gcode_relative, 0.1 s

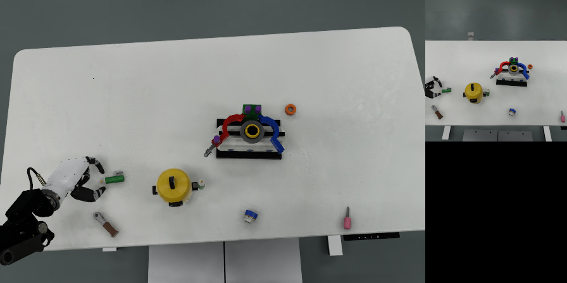R 372 -395 261, 12 80 -59, 98 -18 -5, 27, tips -42 126 187, -45 173 205, -49 122 152, -69 128 142, -89 134 133. L 352 302 26, 8 -63 -77, 99 13 -1, 34, tips 37 94 198, 41 163 211, 44 111 155, 65 115 148, 87 119 142. Camera 158 27 959, 30 0 -95, 0 -100 0

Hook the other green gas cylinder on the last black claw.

T1 G91 G1 X0.0 Y0.0 Z0.0 A0.0 B0.0 C0.0 S31.6
T2 G91 G1 X0.8 Y-1.4 Z-2.3 A0.0 B0.0 C0.0 S39.0
